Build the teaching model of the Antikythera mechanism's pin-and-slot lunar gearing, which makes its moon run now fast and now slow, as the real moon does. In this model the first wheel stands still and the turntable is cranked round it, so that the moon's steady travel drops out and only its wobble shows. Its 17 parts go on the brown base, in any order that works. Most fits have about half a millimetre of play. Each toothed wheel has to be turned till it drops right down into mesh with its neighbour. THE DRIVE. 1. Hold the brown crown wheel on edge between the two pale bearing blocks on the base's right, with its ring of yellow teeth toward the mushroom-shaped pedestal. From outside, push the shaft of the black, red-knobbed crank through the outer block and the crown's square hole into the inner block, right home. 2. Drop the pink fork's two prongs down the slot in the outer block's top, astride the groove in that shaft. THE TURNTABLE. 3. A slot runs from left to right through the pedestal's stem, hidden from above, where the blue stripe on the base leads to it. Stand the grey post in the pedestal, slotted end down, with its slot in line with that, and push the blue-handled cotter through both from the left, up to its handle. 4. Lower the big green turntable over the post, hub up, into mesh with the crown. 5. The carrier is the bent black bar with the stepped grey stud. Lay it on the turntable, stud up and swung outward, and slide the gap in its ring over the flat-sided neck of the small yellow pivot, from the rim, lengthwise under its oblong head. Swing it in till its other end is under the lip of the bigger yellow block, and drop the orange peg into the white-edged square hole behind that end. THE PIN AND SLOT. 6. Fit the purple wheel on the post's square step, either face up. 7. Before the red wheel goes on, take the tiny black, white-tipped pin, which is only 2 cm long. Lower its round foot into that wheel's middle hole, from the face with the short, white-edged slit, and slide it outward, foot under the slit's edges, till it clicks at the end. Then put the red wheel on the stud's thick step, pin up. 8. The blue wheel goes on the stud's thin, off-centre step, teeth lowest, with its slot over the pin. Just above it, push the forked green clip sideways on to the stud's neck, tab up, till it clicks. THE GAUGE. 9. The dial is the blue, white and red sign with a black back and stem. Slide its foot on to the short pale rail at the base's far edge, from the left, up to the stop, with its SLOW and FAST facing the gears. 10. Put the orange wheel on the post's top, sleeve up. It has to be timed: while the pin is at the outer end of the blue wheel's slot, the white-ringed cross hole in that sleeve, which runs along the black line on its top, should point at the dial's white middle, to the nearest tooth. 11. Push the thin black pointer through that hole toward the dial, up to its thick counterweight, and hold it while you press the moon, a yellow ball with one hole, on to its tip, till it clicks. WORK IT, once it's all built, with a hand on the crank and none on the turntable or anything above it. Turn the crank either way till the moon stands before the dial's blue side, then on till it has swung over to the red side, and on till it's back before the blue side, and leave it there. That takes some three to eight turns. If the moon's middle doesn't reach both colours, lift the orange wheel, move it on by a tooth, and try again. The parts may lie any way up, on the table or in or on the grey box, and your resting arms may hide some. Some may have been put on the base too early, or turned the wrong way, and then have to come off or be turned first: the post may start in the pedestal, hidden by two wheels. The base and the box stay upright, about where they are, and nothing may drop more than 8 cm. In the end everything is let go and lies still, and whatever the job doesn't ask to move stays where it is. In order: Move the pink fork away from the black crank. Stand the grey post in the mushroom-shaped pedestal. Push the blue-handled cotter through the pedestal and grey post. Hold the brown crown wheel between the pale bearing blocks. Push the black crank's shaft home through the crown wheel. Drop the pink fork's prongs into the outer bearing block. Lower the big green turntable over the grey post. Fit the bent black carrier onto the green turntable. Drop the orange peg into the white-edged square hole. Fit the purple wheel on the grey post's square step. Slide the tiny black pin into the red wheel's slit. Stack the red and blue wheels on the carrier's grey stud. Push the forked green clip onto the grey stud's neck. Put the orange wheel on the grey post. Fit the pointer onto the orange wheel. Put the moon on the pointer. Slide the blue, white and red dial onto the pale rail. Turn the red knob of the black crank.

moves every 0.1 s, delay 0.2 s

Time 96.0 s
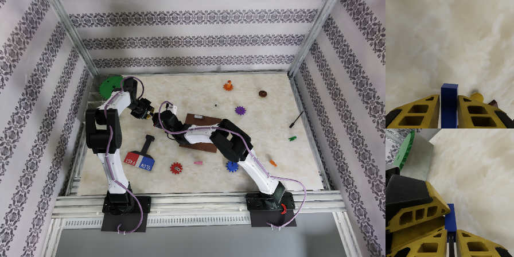C560 R449725394439539568566573517019 L446727397539589523554458573014

R501497499 L495500501
R501497499 L495500501
R504494494 L495500501
R506492490 L495500501
R508491488500501500500 L495500501
R509488488 L495500502501499503490
